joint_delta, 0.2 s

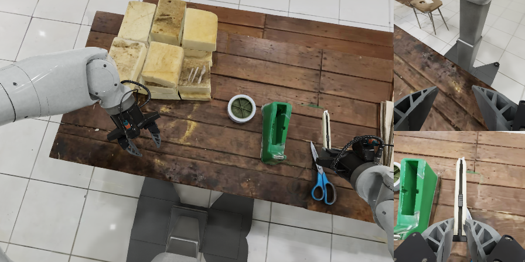R joints 42 8 -51 -121 107 50 -31, 399 -353 142, 50 5 -87, 11 -99 0, 17. L joints 154 54 -119 -88 -51 -40 -66, 311 157 112, -51 -39 -77, -61 79 0, 49. Camera 247 -2 763, 22 4 -98, 19 -98 0

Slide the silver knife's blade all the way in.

R353537618593294495742483 L501499497501500500499501
